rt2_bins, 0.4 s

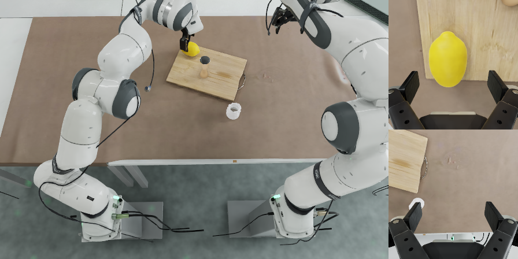R 540 -346 323, -3 -1 -100, -3 -100 1, 88. L 680 24 99, 6 -4 -100, -94 34 -7, 87. Camera -194 20 1148, 39 -1 -92, -2 -100 1

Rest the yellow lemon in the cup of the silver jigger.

0 128 128 128 128 128 128 0 128 128 128 128 128 128 2
